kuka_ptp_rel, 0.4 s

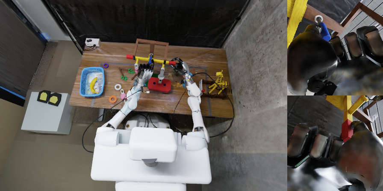R joints -53 -26 -5 -91 32 23 20, 581 -138 331, 11 96 26, -99 12 0, 20, tips -26 -146 237, -25 -175 239, -7 -144 142, 13 -145 137, 32 -150 128. L joints 53 22 36 -108 112 32 32, 556 18 381, 99 -11 6, -7 -17 98, 17, tips -30 155 229, -32 183 231, -12 152 144, 5 158 133, 24 163 123. Camera -47 28 1254, 36 2 -93, 6 -100 0

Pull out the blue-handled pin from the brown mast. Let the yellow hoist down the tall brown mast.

R: GRIP(0.0)
L: PTP_REL {A1 -1.59, A2 -0.85, A3 -0.01, A4 2.02, A5 -0.63, A6 -0.37, A7 0.59}
L: GRIP(0.0)
